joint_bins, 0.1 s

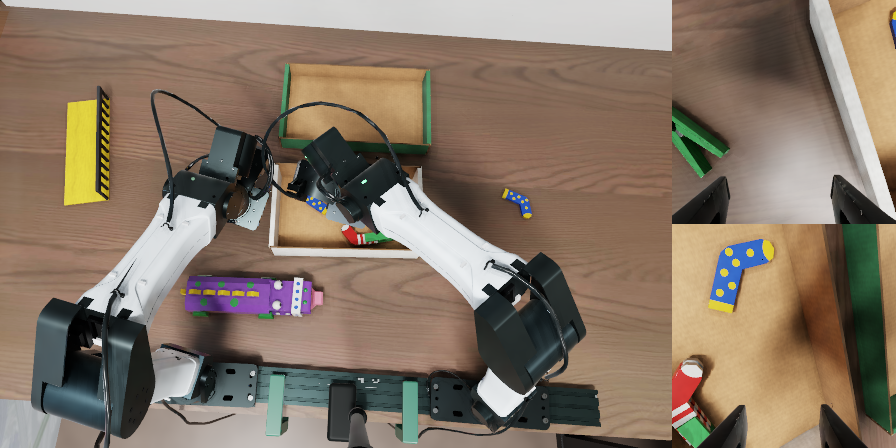R joints 44 106 80 -44 13 -38, 337 12 118, 41 7 -91, 90 -21 39, 34. L joints -14 84 53 -40 -6 6, 308 199 108, 35 3 -94, -27 -95 -13, 49. Camera 10 23 925, 31 1 -95, 6 -100 1

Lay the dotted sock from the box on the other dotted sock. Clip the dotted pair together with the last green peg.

128 143 149 111 123 137 93 130 128 126 130 125 116 139
